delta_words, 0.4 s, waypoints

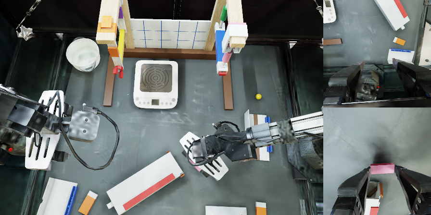R 113 808 119, 3 100 1, 68 -1 -74, 47. L -210 557 135, 16 99 -2, -6 -1 -100, 59. Camera 836, 0 93 36, 100 0 0

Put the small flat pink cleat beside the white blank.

R left 25 up 5 away 10 cw 6 tipleft 1 close 12 L tipaway 0 open 1
